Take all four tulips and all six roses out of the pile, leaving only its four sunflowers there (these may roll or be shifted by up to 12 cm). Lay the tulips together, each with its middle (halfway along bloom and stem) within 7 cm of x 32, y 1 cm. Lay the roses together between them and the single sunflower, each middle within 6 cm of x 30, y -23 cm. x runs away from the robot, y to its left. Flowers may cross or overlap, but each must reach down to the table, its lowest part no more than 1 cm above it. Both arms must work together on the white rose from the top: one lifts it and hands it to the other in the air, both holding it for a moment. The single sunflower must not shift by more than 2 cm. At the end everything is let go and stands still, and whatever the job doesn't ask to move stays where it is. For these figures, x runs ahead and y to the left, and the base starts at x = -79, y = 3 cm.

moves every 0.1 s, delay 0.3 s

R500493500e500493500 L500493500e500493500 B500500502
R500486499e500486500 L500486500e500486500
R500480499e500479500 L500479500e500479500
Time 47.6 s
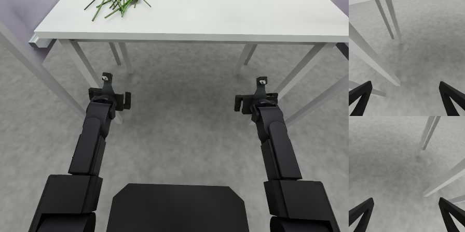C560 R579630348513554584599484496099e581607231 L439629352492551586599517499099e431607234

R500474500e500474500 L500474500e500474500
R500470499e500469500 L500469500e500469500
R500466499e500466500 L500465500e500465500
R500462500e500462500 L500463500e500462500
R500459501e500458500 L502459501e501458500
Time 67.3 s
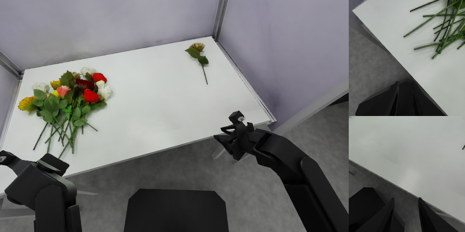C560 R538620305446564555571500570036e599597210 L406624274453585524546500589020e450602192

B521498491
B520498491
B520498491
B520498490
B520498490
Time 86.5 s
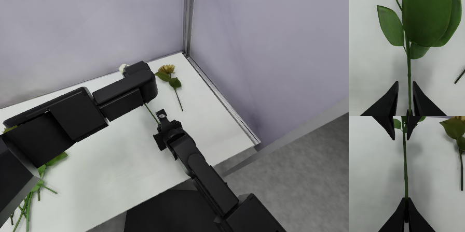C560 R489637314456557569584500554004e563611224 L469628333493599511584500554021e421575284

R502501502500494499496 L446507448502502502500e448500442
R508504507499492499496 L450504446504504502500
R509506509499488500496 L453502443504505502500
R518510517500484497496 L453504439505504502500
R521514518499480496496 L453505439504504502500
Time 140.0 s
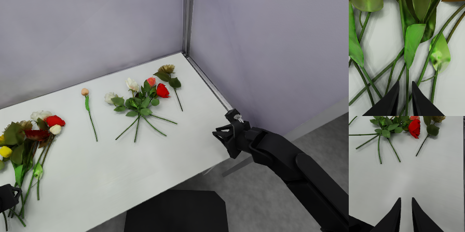C560 R537622301446564555572500570016e613592214 L372648257478590538587501549018e399570172

L504504500
L505503500
L505502501
L505502501
L505502501
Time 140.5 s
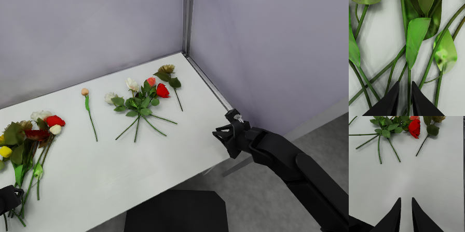C560 R537622301446564555572500570016e613592214 L371650257478590538587501550018e400571172

L504501501
L502500501
hold
hold
hold
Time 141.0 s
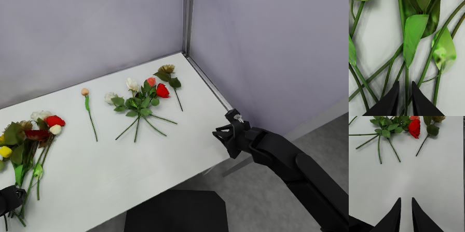C560 R537622301446564555572500570016e613592214 L372650257478590538587500549018e400572172

L500499500500499500482
L500499500500499500482
L501499501501500500494
hold
hold
hold
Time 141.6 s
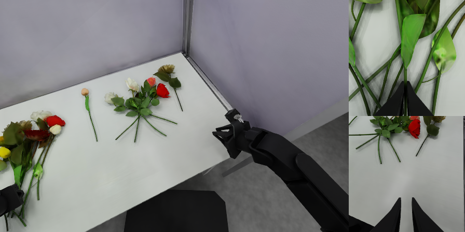C560 R537622301446564555572500570016e613592214 L372650257478590538587500550004e400572172

L500495499
L500492499501500501496
L499483498503500502496
L498474499505500504496
L497470496505500504496
L499471496505500504496
L499477496504500503496
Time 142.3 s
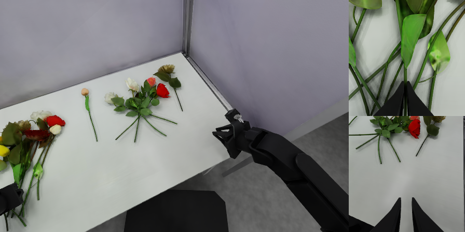C560 R537622301446564555572500570016e613592214 L372646258476588542586500550004e401571171

L500484497503501502496
L499491496
L498495495
L499497495
L499497495
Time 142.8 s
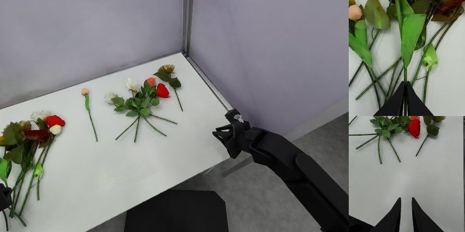C560 R537622301446564555572500570016e613592214 L372638258473584547587500550004e403568166

L499497495
L499498495
L499498496
L499498498
hold
hold
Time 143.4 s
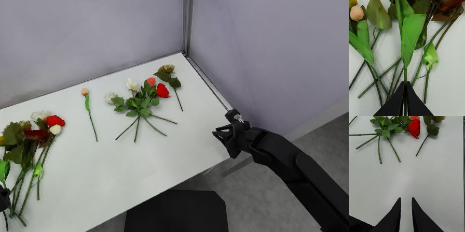C560 R537622301446564555572500570016e613592214 L372637257473584547587500550004e403568165

hold
L503499506
L506499511
L515498526499501499496
L522497540
L531493562501503499496
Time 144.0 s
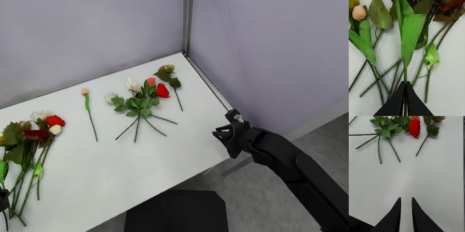C560 R537622301446564555572500570016e613592214 L372637257472584546586500551004e403570168

L535492569
L538490577501504499496
L537489577500503499496
L535492573500503500496
L533495568500503499496
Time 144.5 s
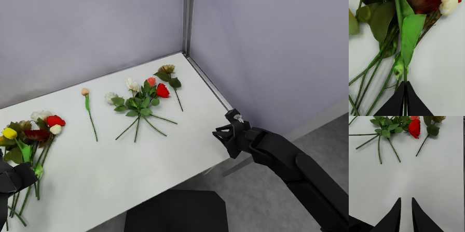C560 R537622301446564555572500570016e613592214 L388639278475588540585500553004e403582184

L526506553497502499496
L521513544496501498496
L516522529495500497496e515515536
L510524520495499498496e515512527
L505525511495499498496
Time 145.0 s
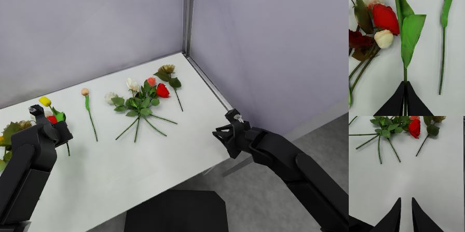C560 R537622301446564555572500570016e613592214 L405638307479590539587499549004e404594211

L501523508496500499496
L499517506
L502513505
L503508506
L503505506
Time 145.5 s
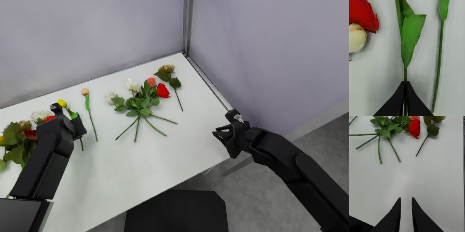C560 R537622301446564555572500570016e613592214 L407649311481593533587500550004e409598219

L502501507
L503499507
L503498507
L503498507
L502499505
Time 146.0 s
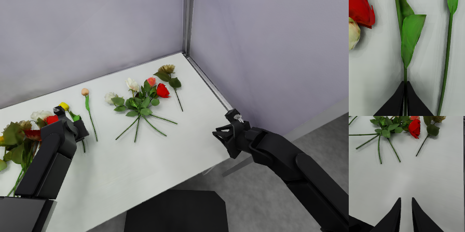C560 R537622301446564555572500570016e613592214 L407651310481593532586500550004e410598220

hold
hold
hold
hold
hold
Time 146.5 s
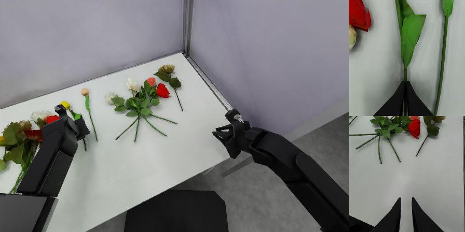C560 R537622301446564555572500570016e613592214 L408651312482593532587500550004e410599221

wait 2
L500499500499500500514
L500499500499500500509
L499498500500500500507
L498499499
L498499499
L498499499
